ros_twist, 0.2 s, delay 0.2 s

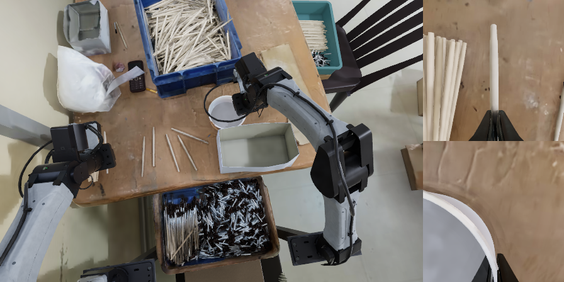R 472 -143 38, 21 11 -97, 16 -98 -8, 5. L 361 309 89, 43 4 -90, 9 -100 -1, 6. Camera 150 12 760, 29 -4 -96, -15 -99 0

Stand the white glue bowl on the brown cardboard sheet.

right_twist: {linear: {x: 0.013, y: -0.075, z: 0.003}, angular: {x: -0.01, y: 0.00, z: -0.03}}
right_gripper: {position: 0.000}
left_twist: {linear: {x: -0.016, y: -0.103, z: 0.019}, angular: {x: 0.00, y: 0.02, z: -0.46}}
left_gripper: {position: 0.000}
